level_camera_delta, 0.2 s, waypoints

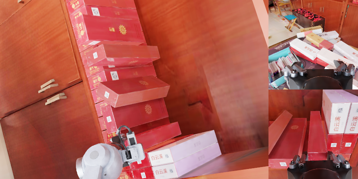R 797 820 277, 79 50 35, 40 0 -91, 46. L -349 849 272, 21 58 79, 97 -1 -24, 90. Camera 1227, 65 65 38, 71 -71 0

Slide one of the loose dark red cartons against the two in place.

R516494507500500500455
